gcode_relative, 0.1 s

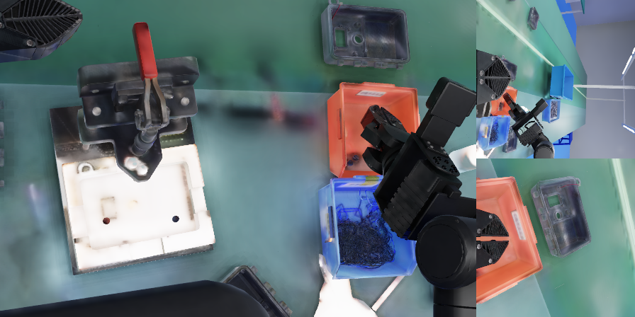R 362 -483 48, 60 -24 -76, -37 -93 0, 6. L 347 -16 380, 22 -95 -21, -97 -23 0, 0. Camera 147 -3 866, 17 -29 -94, -6 -96 28

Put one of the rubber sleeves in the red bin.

T1 G91 G1 X-0.3 Y0.5 Z-1.1 A-0.1 B-0.2 C0.0 S19.1
